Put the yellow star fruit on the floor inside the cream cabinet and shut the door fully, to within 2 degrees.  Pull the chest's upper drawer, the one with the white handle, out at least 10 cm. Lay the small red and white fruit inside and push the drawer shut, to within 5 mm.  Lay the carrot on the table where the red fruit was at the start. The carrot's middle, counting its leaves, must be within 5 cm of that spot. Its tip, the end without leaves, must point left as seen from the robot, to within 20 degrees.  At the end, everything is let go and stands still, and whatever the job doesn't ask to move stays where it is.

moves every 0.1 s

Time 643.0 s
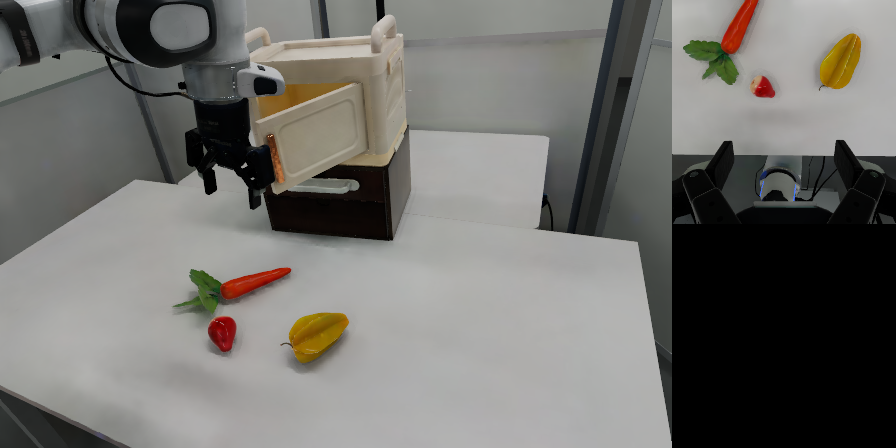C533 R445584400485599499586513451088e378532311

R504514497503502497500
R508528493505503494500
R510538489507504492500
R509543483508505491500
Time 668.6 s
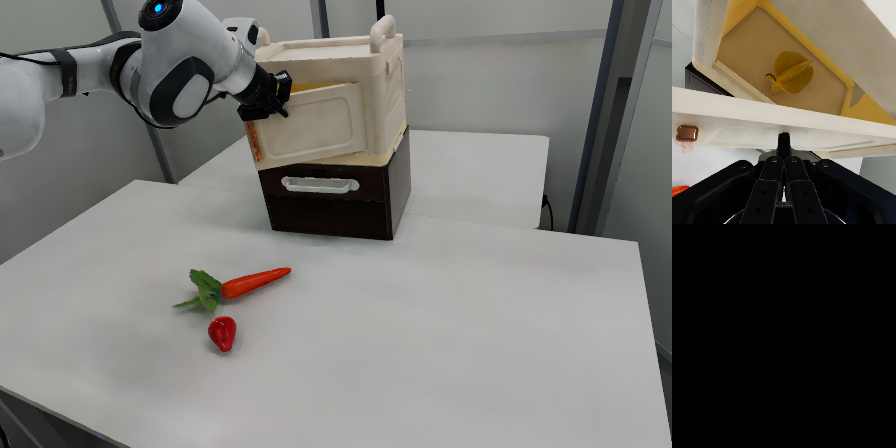C533 R461573473530568567585450513000e371540336

R491503534501496483500
R496504537501497482500
R501501536501498483500
R504499535501499484500
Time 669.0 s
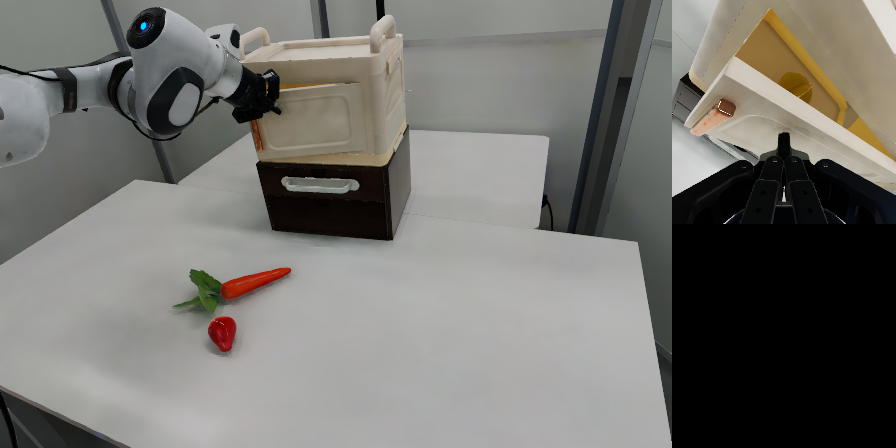C533 R456575483536563569577438517000e369544341

R507498531501499485500
R508497525501499488500
R510497521501500489500
R512496518501500490500
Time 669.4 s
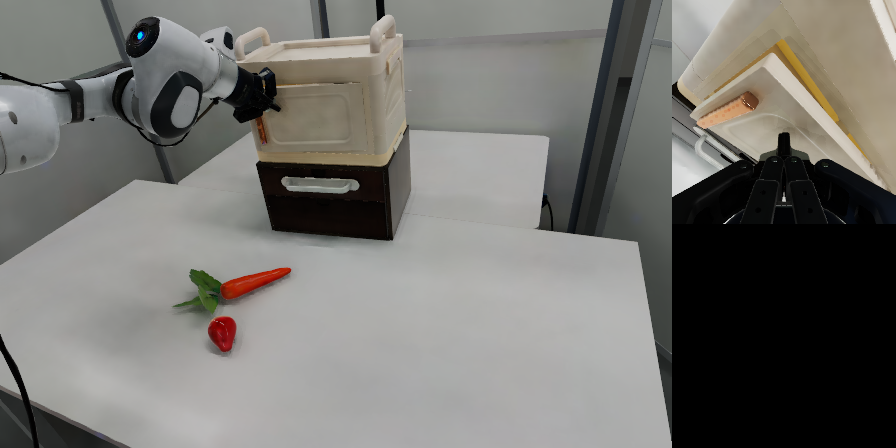C533 R455575490540560570570431519000e368548347

R513496515501500491500
R513496512501501493500
R512496511501501493500
R511496511501501493500
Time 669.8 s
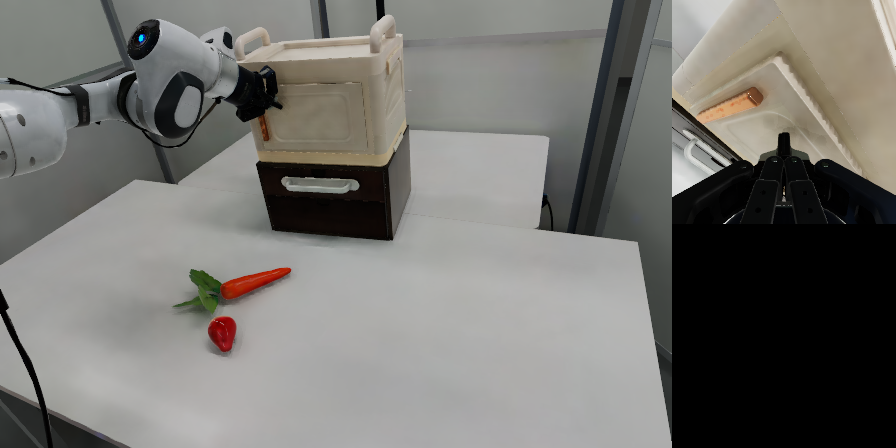C533 R456575493542558570567429519000e368551349

R511496512501500493500
R511497512502500493500
R511497510502501494500
R510497507502501495500
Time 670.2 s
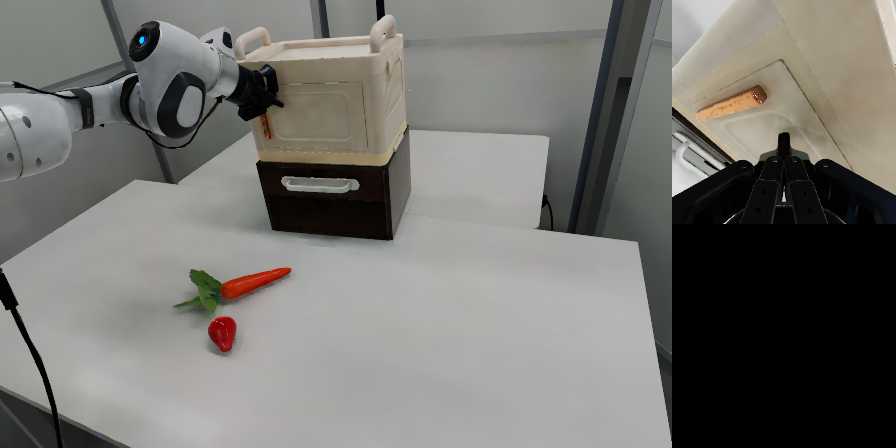C533 R456575495543557570565426520000e368553351

R509497505502501496500
R508497504502501497500
R508497504502501497500
R508497504502501497500
R508497504502501497500
R508497504502501497500
R508497504502501497500
R508498504502501497500
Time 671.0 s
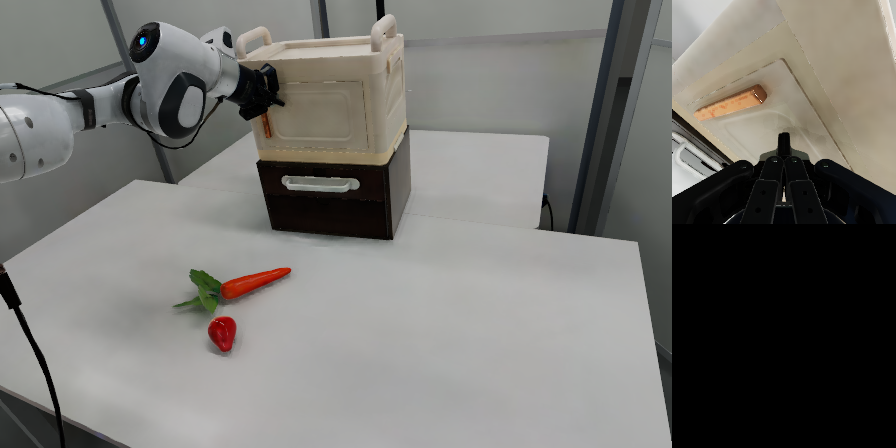C533 R457575496545556570563425519000e369553352

R507499503
R505499501
R503499500
hold
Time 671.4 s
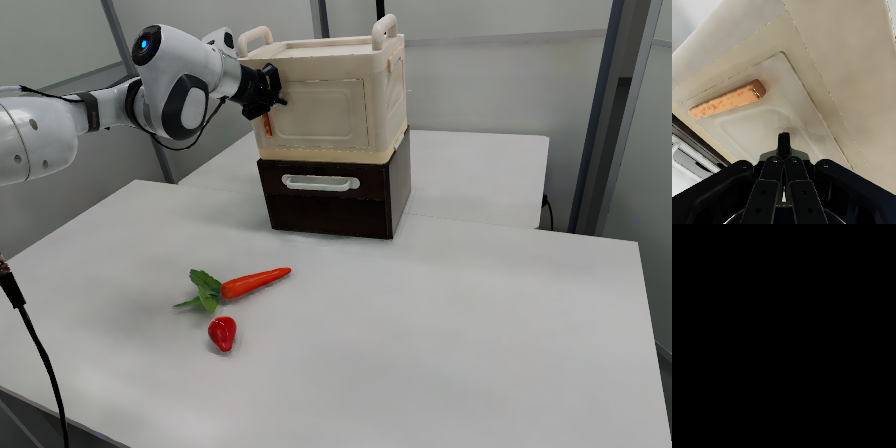C533 R458575497546555570562424519000e369554353

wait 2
R500499498
R499500497
R497500495
R496501493500499500500
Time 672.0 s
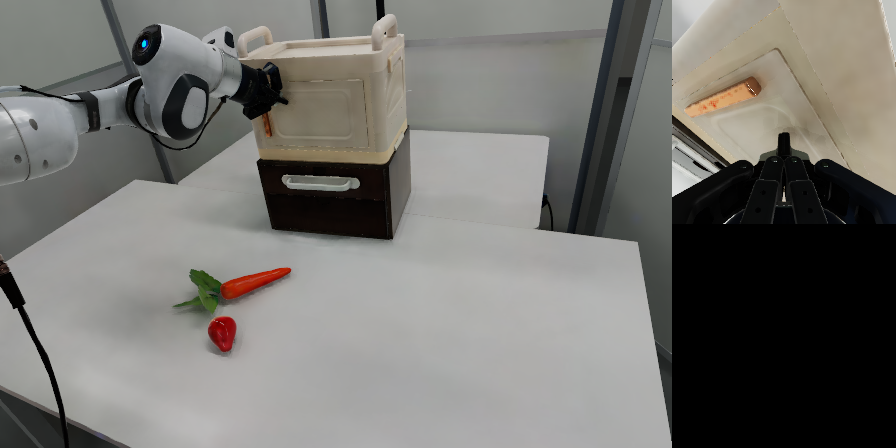C533 R459574496546554570562424518000e369554353

R492509480497496497520
R488516467494493494520
R484522458493491493520
R486533458491490494512
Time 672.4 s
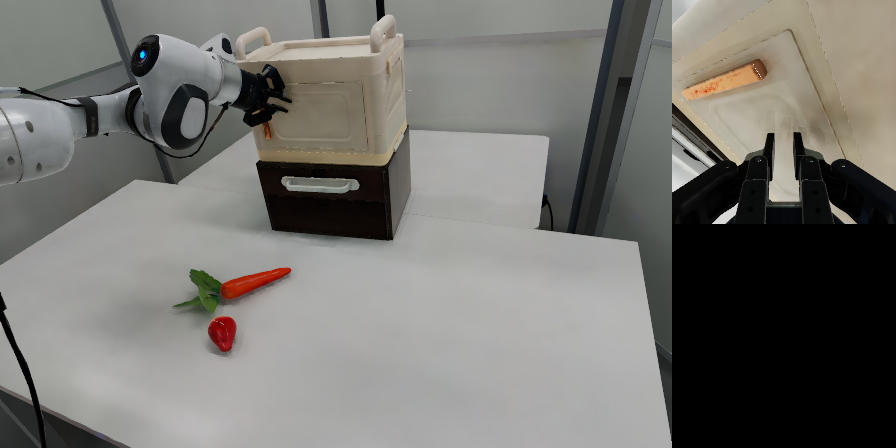C533 R460576492548552570554419523020e368552350

R488543462491489494500
R491551467490488494500
R489540476493490496500
R490539480493490497500
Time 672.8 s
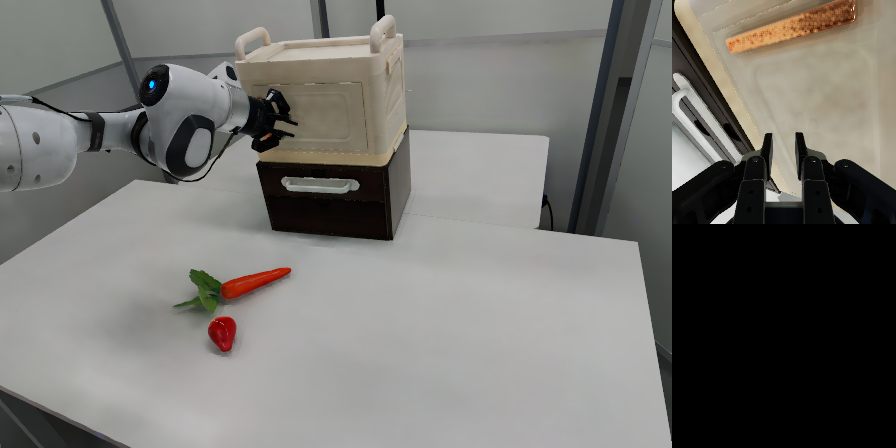C533 R462587486548554570545417533024e368548347

R491539482494490496505
R493543482493489495505
R492535483495491496500
R493536483494491496500
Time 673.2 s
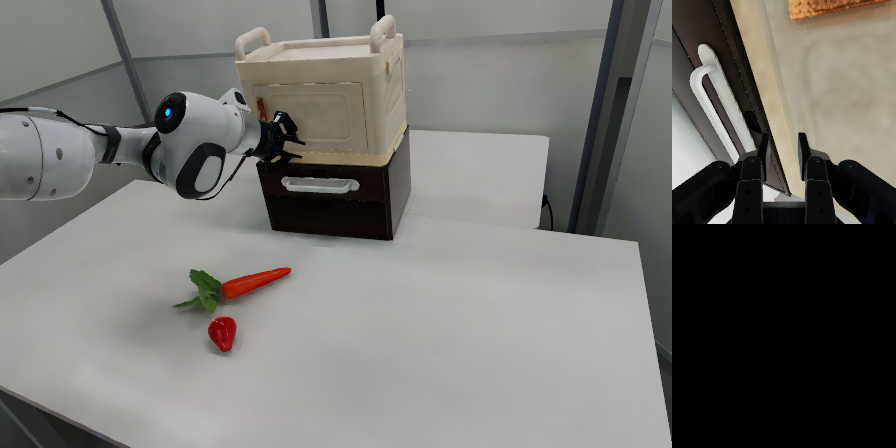C533 R465600483546555570536417542029e373549347

R492537484494490495500
R493541484493489494500
R492533485495491496500
R494533488495491495506
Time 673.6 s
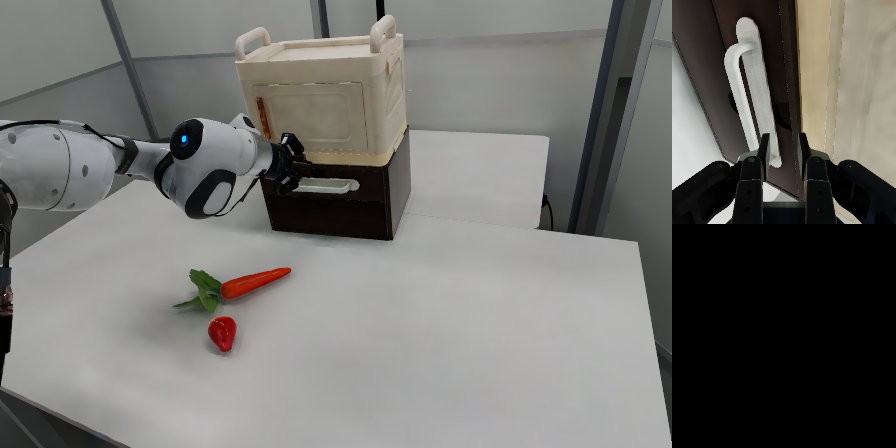C533 R468612480544556570527417549029e379550346

R495533493495491495506
R493527495496493496506
R495525501497495498500
R494522507497496498500
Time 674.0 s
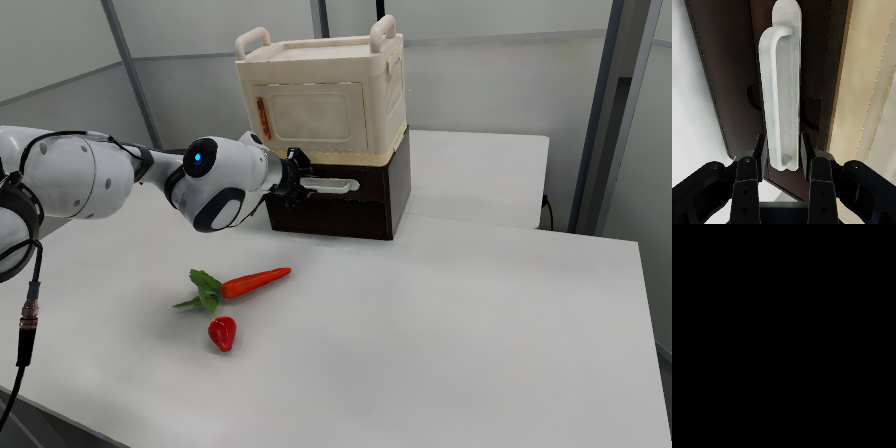C533 R470620478543557570521418554035e384552347

R492514508498496499500
R494510513499497499500
R495508515
R496507516
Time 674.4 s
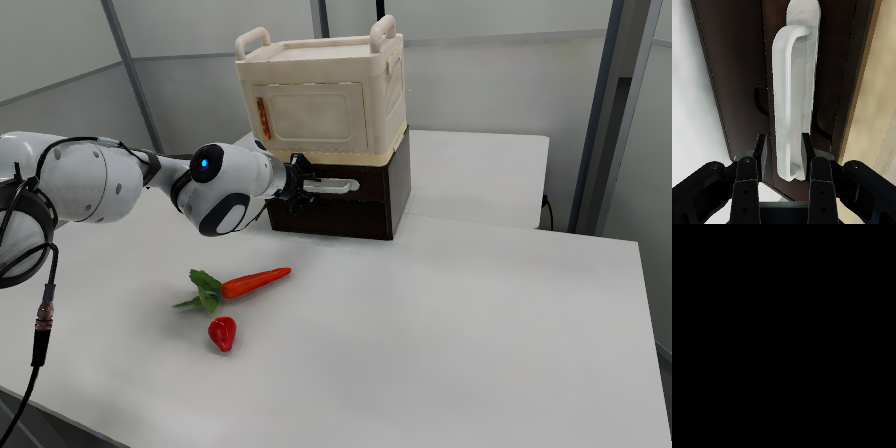C533 R471624480543557570519419555035e386554349

R495506513
R495505512
R495504511
R494504512
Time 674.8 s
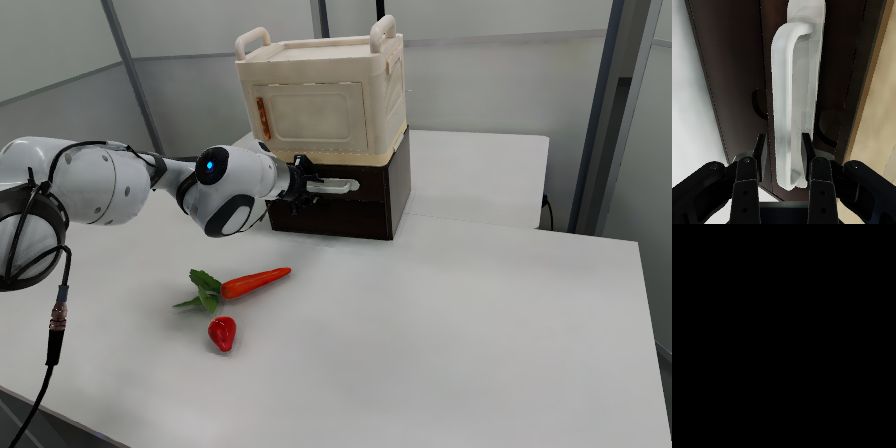C533 R472626482543557570519419555035e387557351

R494505512
R494506512
R493505510
R492503508
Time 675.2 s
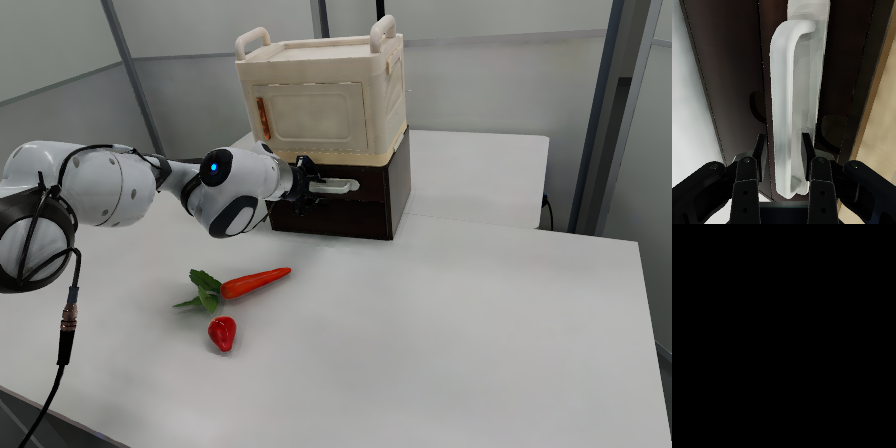C533 R473627484544557570518418555035e387559353

R491501507
R490500506500498502500
R490500505499498502500
R490500505499498502500
R490500504
R490500504
R490500504
R490500504
R490500504
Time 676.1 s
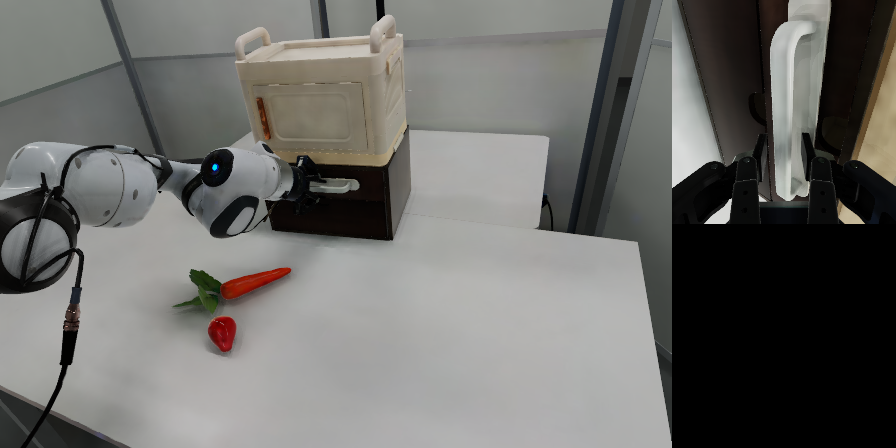C533 R473628485544557570518418555035e388560353

R490500504
R491500504
R491499504500498501465
R491499504500498501465
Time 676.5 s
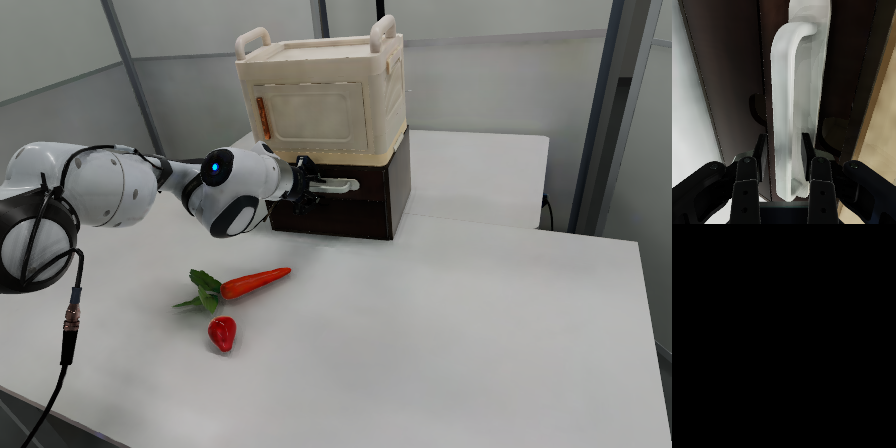C533 R473628485543557570518418555027e388560353

R491499504500498501465
R494500501499499501481
R495499501500499501485
R495499501500499501485
R495499501500499501485
R495499501
R495499501
R495499501
R495499501
R490499487
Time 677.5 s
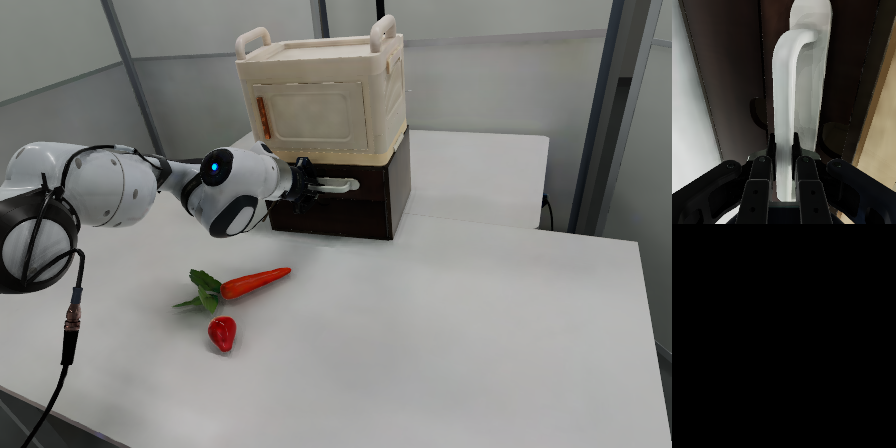C533 R472628485543557570518418555015e388560353

R485499473
R485499472
R481498460
R478498450
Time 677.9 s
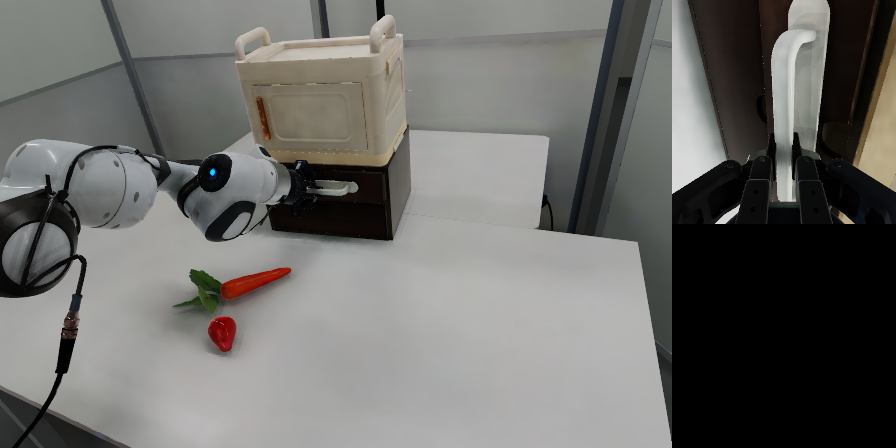C533 R471628481542556571519418554015e390557349

R479498454
R477498448
R476498443
R479498451
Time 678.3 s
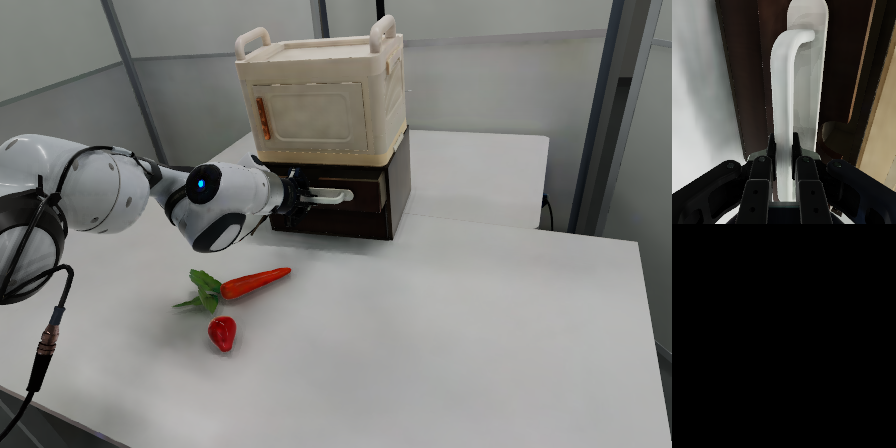C533 R468628473541556572519418553015e392551342

R478498449
R478498451
R479498452
R481498460
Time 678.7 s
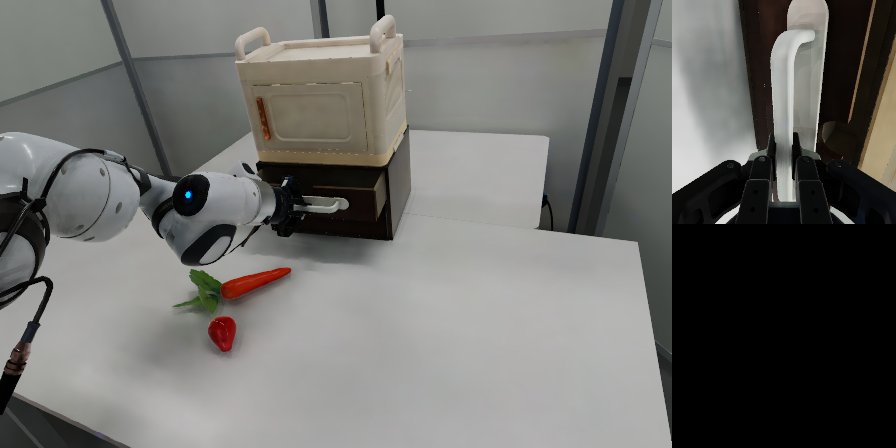C533 R465628463541557572519418554015e394546334

R482498463
R484498466
R484498468
R485498470
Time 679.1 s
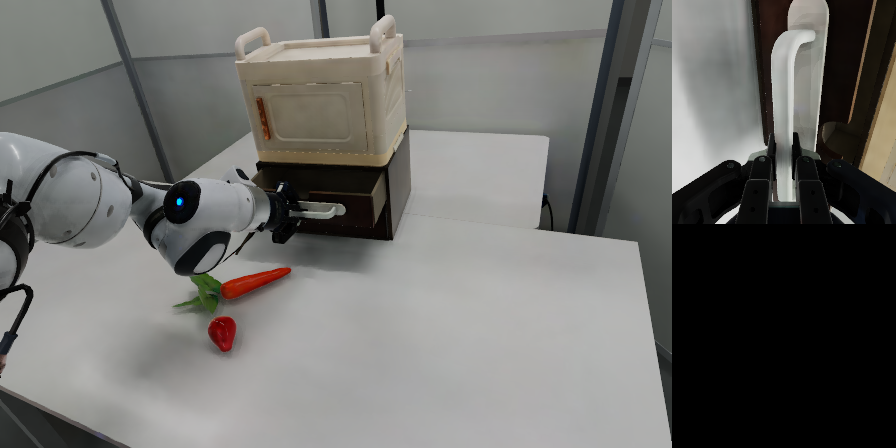C533 R463628458541557571519418554015e394543330

R485498471
R486498473
R486498474
R486498474
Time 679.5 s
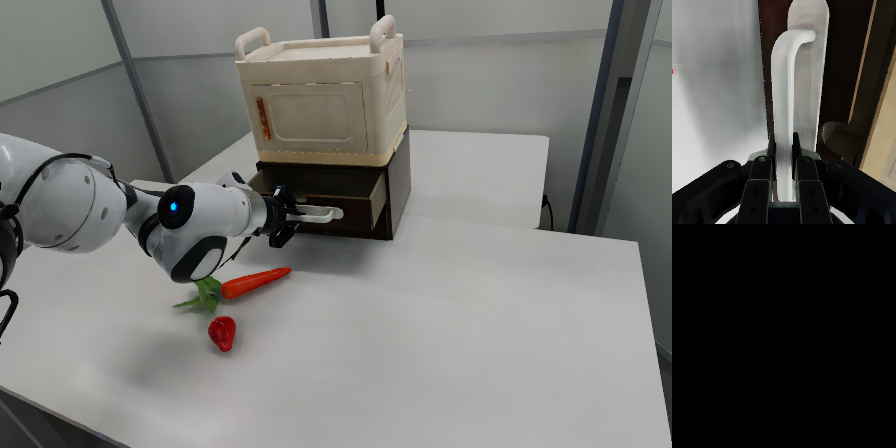C533 R462628454541557571519418554015e393542327

R487498477
R488498480
R489498483
R490498484
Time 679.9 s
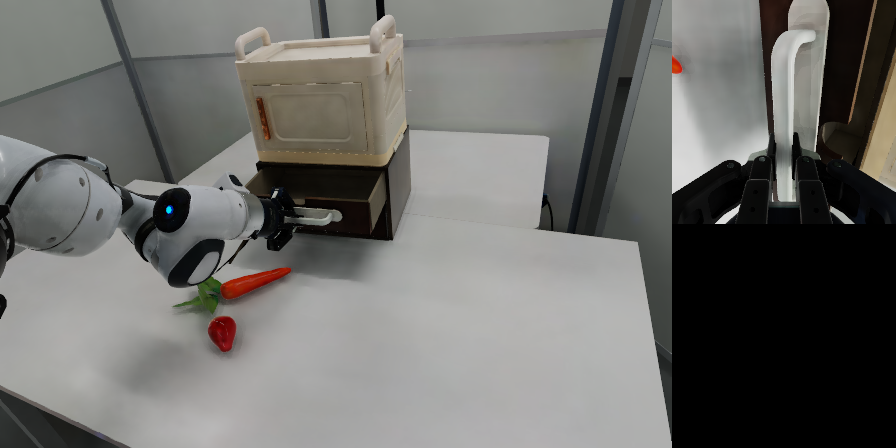C533 R461628452541557571519418554015e393541325

R490498486
R492498490
R493498494
R494498496
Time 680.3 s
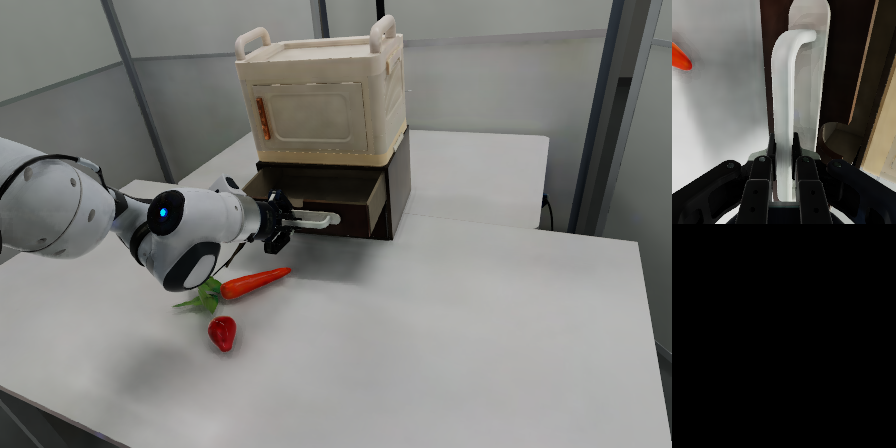C533 R460628449541557571519419555015e391540324

R494498497
R494498498
R494498498
R494498498
R494498498
R494498498
R494498498
R495498499
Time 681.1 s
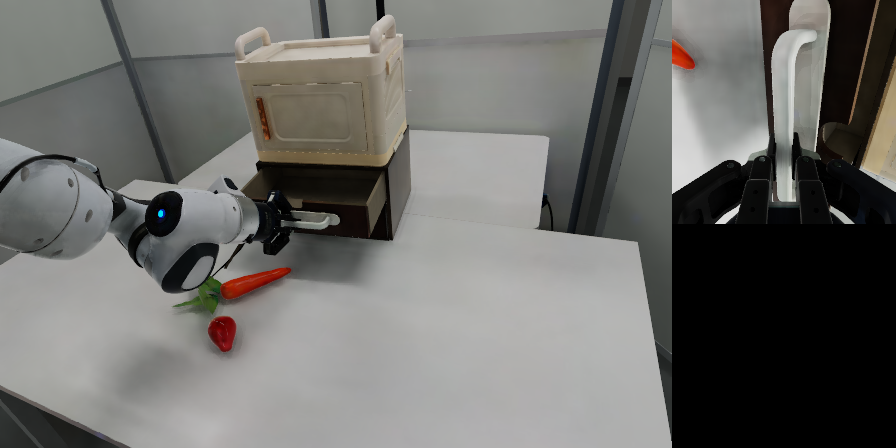C533 R460628449542557570519419555015e391539324

R495498501
R496498502
R496498502
R496498503
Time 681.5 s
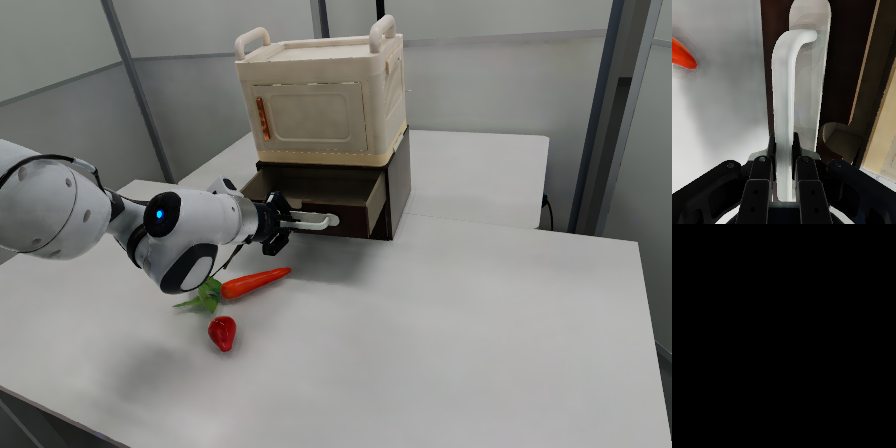C533 R460628448542557570519419555015e390539324

R497498503500499500525
R497498503500499500525
R497498503500499500525
R498499501500500500517
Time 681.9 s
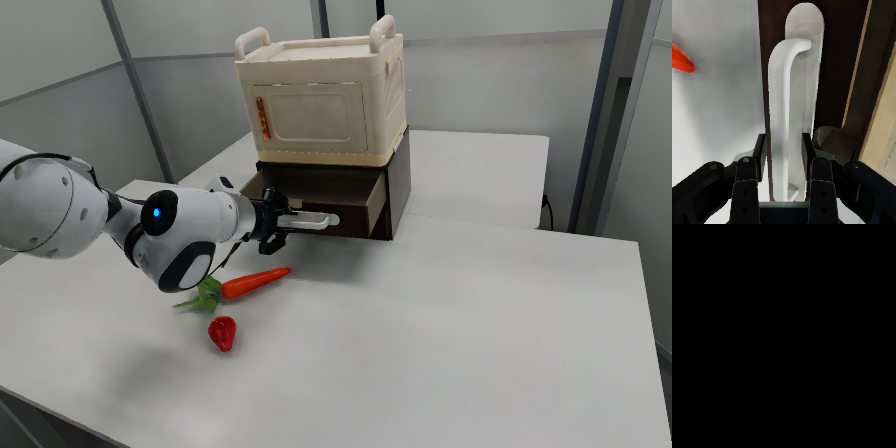C533 R458626449541557571518418555038e390539323

R501503500
R503505499
R503506499
R503506499
R503506499
R503506499
R503506499
R503506499
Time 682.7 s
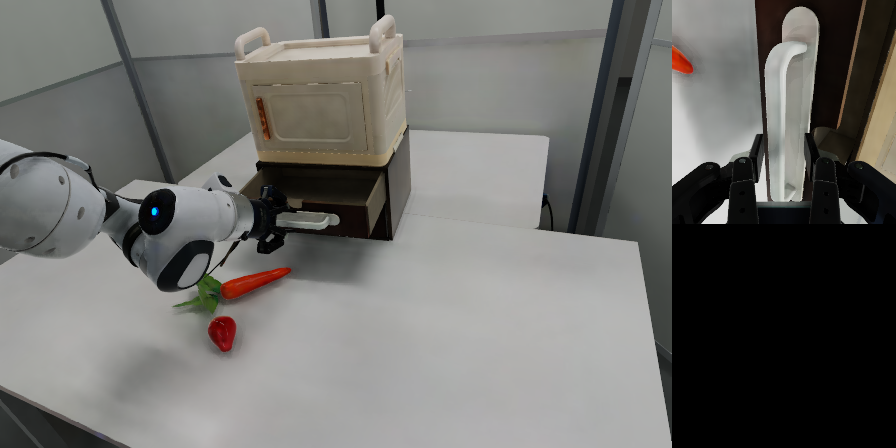C533 R458626449542557571517418555040e389538323

R496497487497502505500
R489488475495504509500
R481484467493505514507
R477481461492507517507
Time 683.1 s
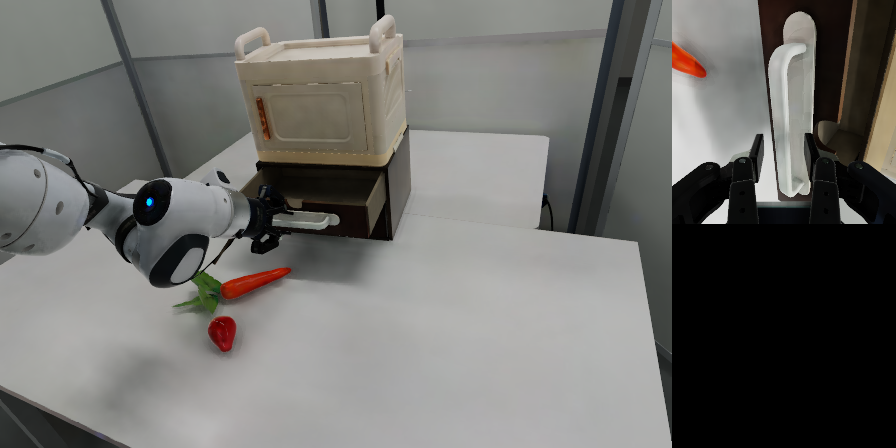C533 R456624445539562568526422557043e384535319

R474486459492508520509
R472492461492509523500
R470498464492509524505
R471500466493510525500
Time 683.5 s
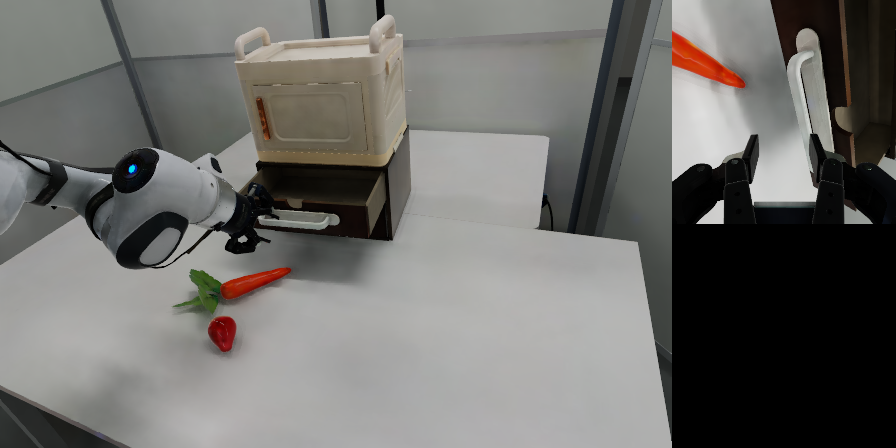C533 R448621435529574560547434559050e372530311

R473503467493511524506
R474504468493511524500
R473507469493512523505
R472509470493512523500
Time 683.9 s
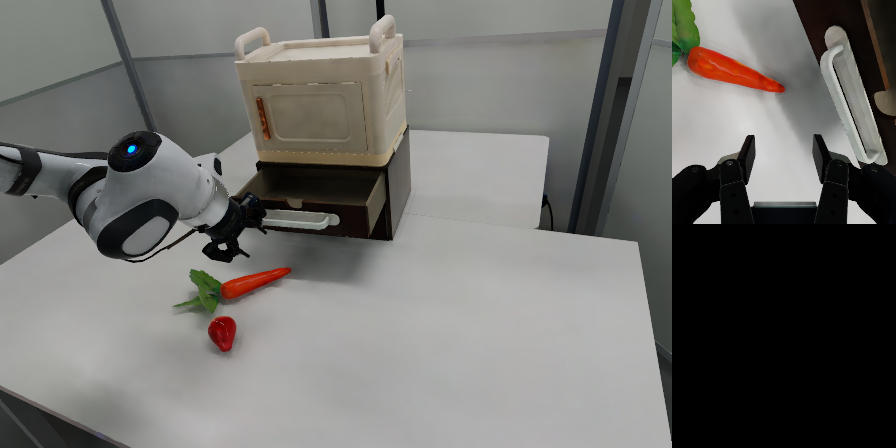C533 R441623427519583552565450557055e365529306

R471513470493513522507
R471516470493514521505
R470521470493515519509
R469524470493516519505
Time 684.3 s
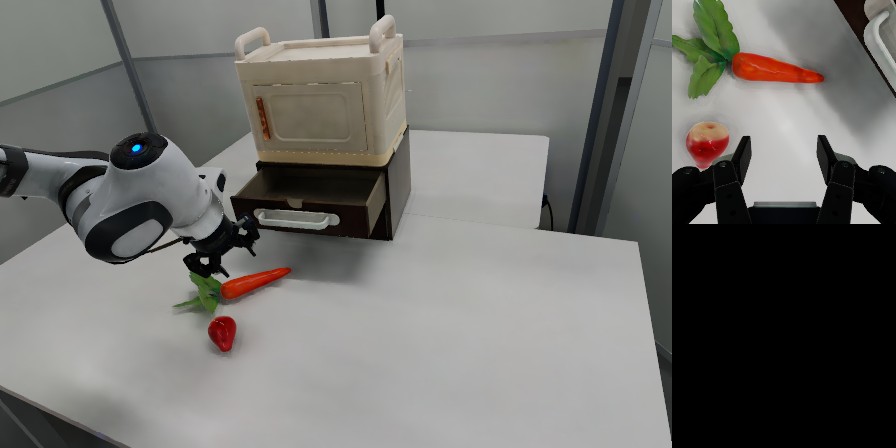C533 R433629417507590542584472547064e361528303

R476517479495511513500
R477517481495511512505
R478516484495510511500
R478517484495510511500
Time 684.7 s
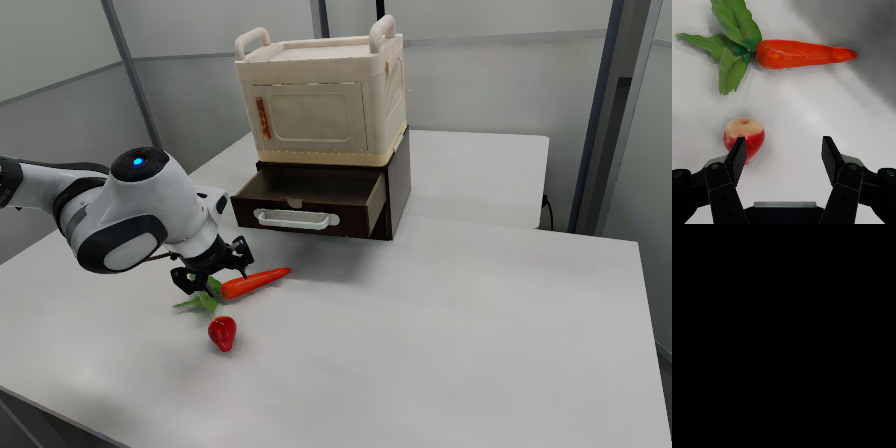C533 R428635411502593537591483538070e359528302

R483511489497507508500
R485509491497506507500
R486507493498505506500
R487506494498504506500
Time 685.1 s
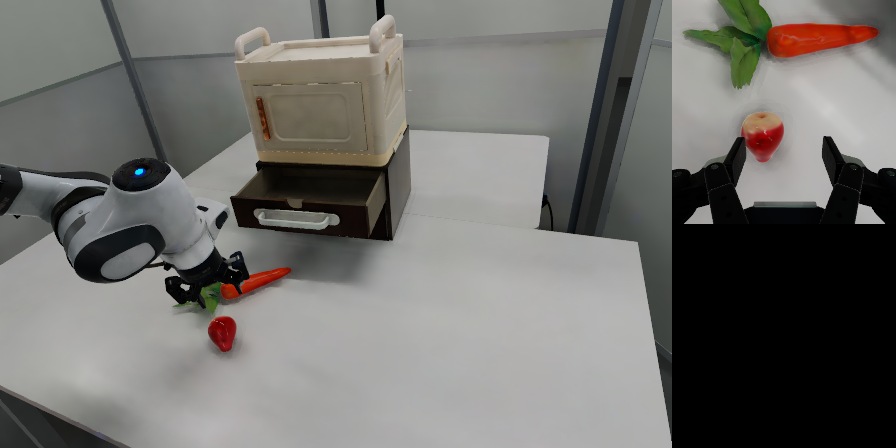C533 R424640407498594533595492530070e358528302

R487505494498504506500
R488504496499503505500
R489503496499503505500
R489502497499502505500
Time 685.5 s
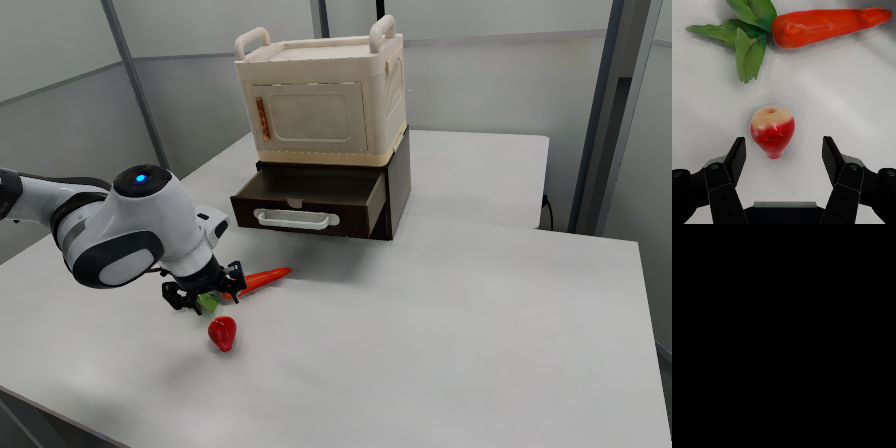C533 R422643404496595530597496525070e358528301

R489502497499502505500
R490500499500501504500
R492499501500500503500
R493497502
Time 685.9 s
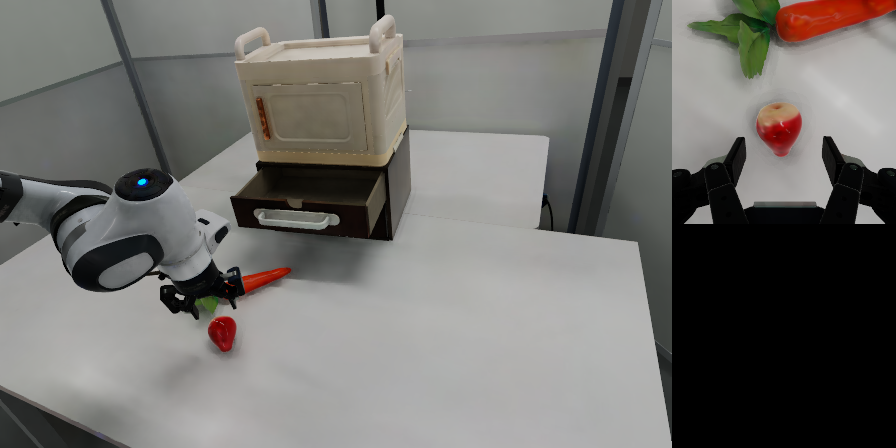C533 R421644403495595529597499523070e358528301

R494496503
R495496503
R495496503
R495496503
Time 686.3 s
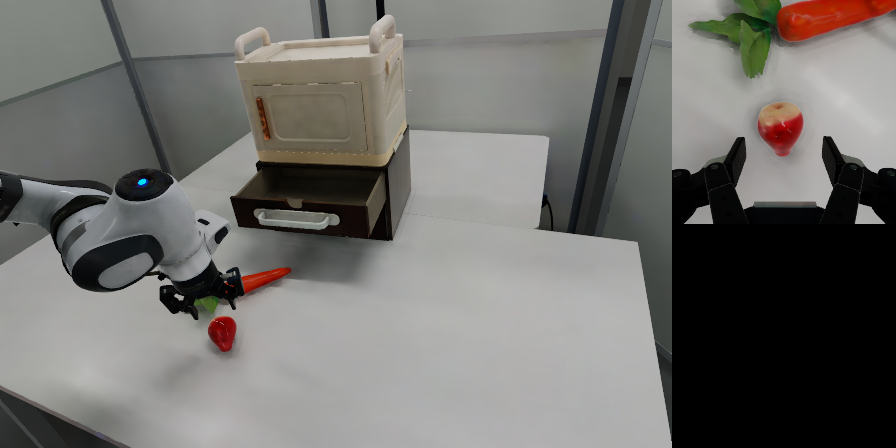C533 R420644403494596529597499523070e358528301

R495496503
R497496503
R499497503
R500498503
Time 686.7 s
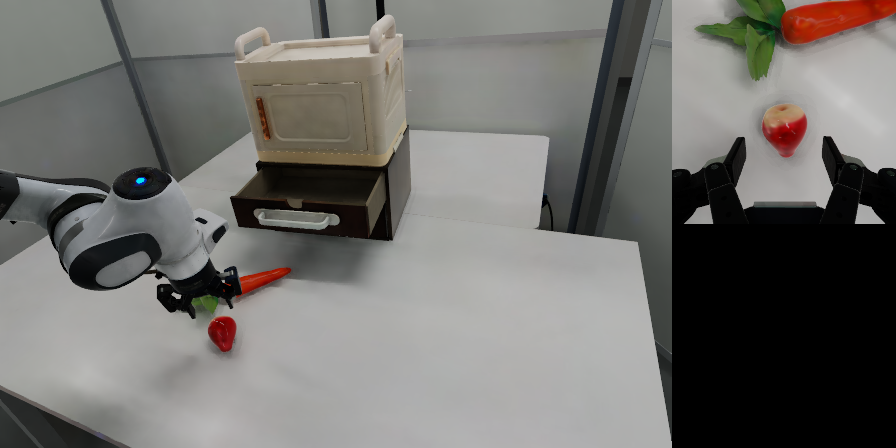C533 R419643403493595529597500523070e357528301

R500498503
R500499503
R500499503
R501499502
R501499502
R501499502
R500499503
R500499503
R500499503
R501499503
R501499502
R501499502
R501499502
R500499503
R500499503
R500512505
R500525506
R500537508
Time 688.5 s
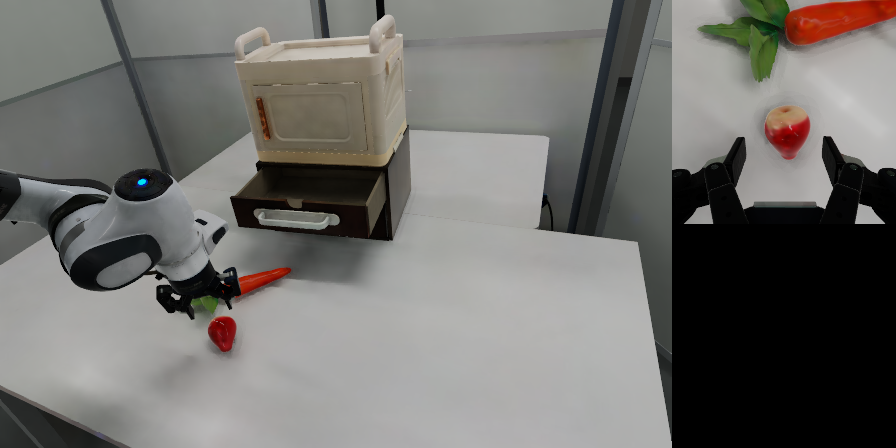C533 R418645403492595529597501524070e359528302

R502546509
R503547509
R503544509
R503536509
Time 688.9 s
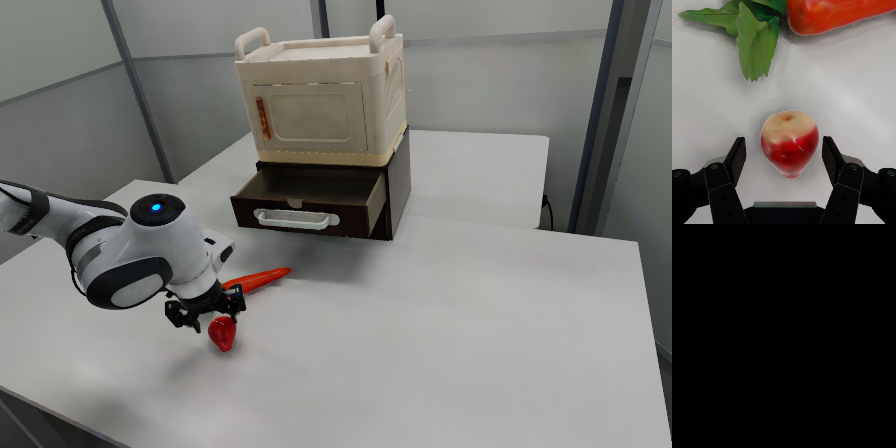C533 R418656405491595529597502524070e366529307

R504529508
R504521507
R504516506
R504510505
